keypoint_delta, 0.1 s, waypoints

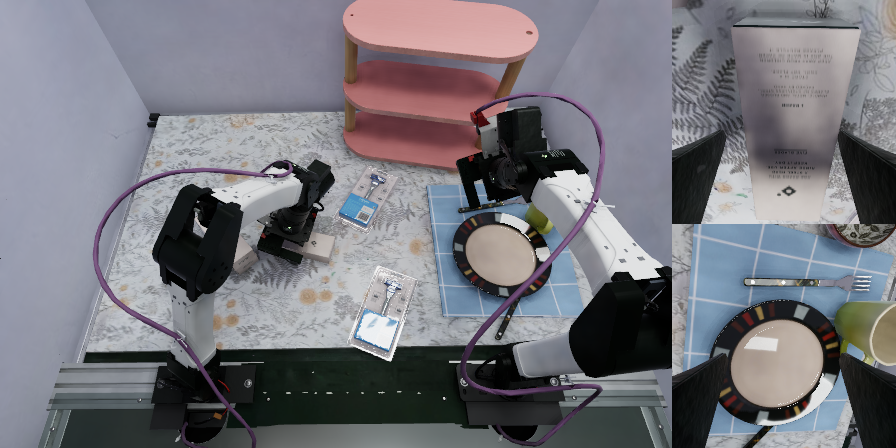R 320 678 481, 9 80 60, 95 -25 19, 91. L -106 833 438, -29 96 6, 25 1 97, 91. Camera 852, -2 86 51, 100 2 0

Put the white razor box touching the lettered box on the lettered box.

R500500500500499500500499500 L499500502501501493503499502
